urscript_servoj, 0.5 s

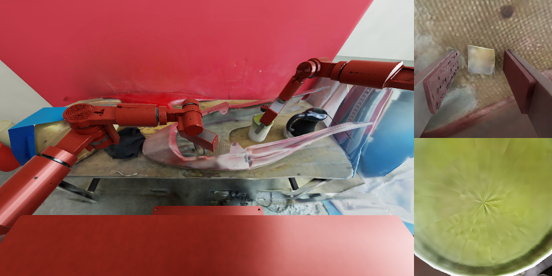R joints 8 79 -35 -47 124 63 -23, 593 -273 83, 11 13 -99, 77 -64 0, 94. L joints 0 103 11 -67 -87 75 -52, 484 31 34, 14 -7 -99, -50 -87 -1, 42. Torso joints 289. Base. Camera 114 0 605, 61 0 -79, 0 -100 0
servoj([0.1472, 1.3867, -0.6172, -0.8184, 2.1705, 1.1022, -0.4002]) # right
rq_move(0) # right
servoj([0.0018, 1.7959, 0.1926, -1.1751, -1.5141, 1.3055, -0.9017]) # left
rq_move(142) # left
set_torso([0.289])
set_base([0.000, 0.000, 0.0000])

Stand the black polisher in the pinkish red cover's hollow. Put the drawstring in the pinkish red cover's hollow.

servoj([0.2163, 1.3391, -0.6190, -0.8973, 2.1726, 1.1221, -0.3894]) # right
servoj([-0.0993, 1.7786, 0.1101, -1.2259, -1.5807, 1.3963, -0.9144]) # left
rq_move(140) # left
